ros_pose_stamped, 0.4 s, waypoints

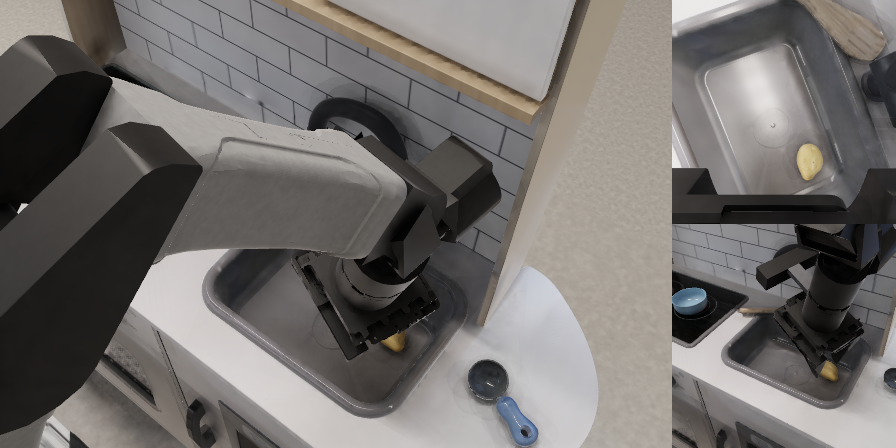R 379 -55 76, 21 30 -93, 93 -37 9, 42. Camera 101 -221 677, 48 37 -80, 62 -79 0
pose: {position: {x: 0.3793, y: -0.0546, z: 0.0762}, orientation: {x: -0.809, y: -0.558, z: -0.173, w: 0.064}}
gripper: {position: 0.0419}

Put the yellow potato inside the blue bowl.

pose: {position: {x: 0.4054, y: -0.0615, z: 0.0697}, orientation: {x: -0.821, y: -0.540, z: -0.183, w: 0.030}}
gripper: {position: 0.0420}
